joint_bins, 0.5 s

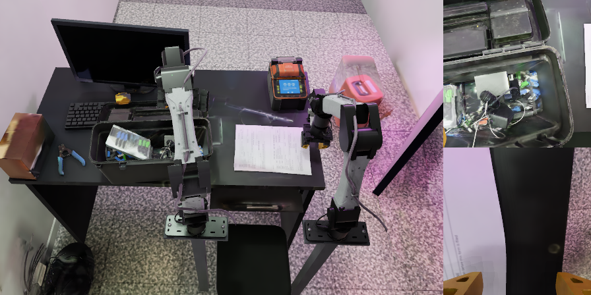R joints 7 111 72 -52 1 9, 336 -188 29, -1 -1 -100, -3 -100 1, 44. L joints 12 76 98 -84 6 12, 274 269 319, 48 0 -88, -3 -100 -2, 94. Camera -464 132 1143, 57 2 -82, 4 -100 0

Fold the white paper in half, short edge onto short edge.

130 132 121 139 128 130 118 128 128 128 128 128 128 255
